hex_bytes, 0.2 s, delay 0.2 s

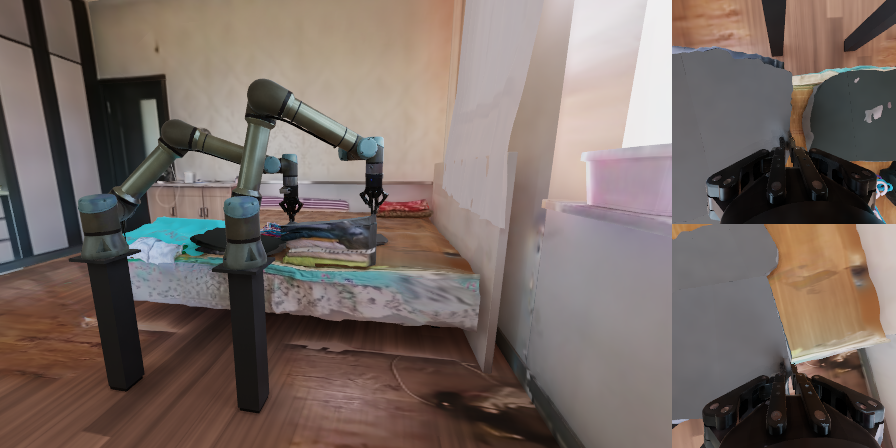R 172 178 1267, 4 99 10, 92 1 -40, 12. L -229 239 1435, 0 100 3, -96 -1 27, 10. Camera 438, 0 18 98, 100 0 0

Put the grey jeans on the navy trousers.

8067FD7E0800800800FFB7FC7FF7DC800800800FFE
